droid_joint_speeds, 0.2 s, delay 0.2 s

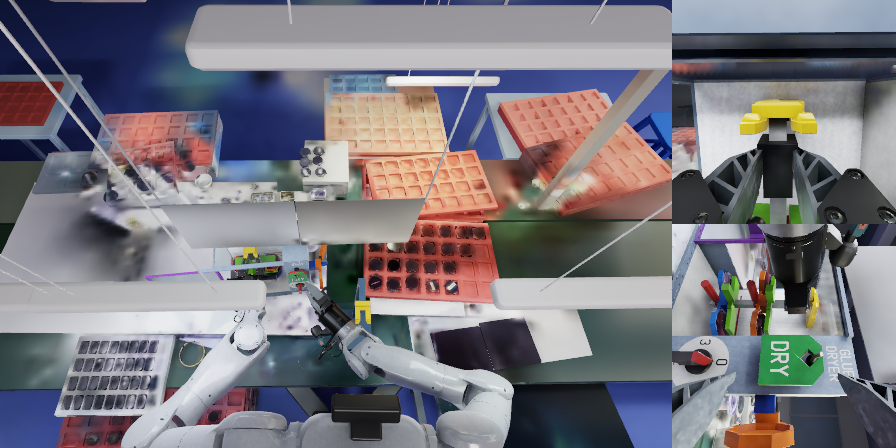R joints -65 -58 16 -112 -55 30 -2, 393 129 252, 74 67 0, 0 -1 100, 82. L joints 94 -31 -60 -111 -43 -19 43, 503 303 267, 99 12 8, 12 -99 -1, 20. Camera 30 56 1284, 49 0 -87, 1 -100 1

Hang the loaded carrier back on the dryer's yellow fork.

[0.01, -0.02, 0.00, 0.01, 0.00, 0.00, 0.01, 0.00, -0.01, 0.00, 0.02, 0.01, 0.00, 0.00, 0.00, 1.00]
